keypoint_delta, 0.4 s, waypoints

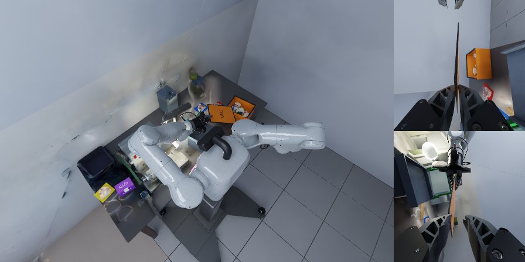R 316 988 706, -88 -6 47, 15 -98 16, 26. L 104 989 775, 77 23 60, -16 97 -16, 3. Camera 1260, 1 83 56, 100 -1 0

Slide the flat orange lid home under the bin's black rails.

R467520515497504497499495499 L500500500501496501500504499
